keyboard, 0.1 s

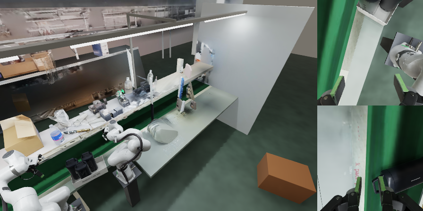R -561 1417 1205, -23 96 14, -73 -26 63, 35. L -995 1211 653, 7 99 12, 90 0 -44, 91. Camera 1635, 0 60 80, 100 0 0

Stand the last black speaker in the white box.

R> d5 f4 w6
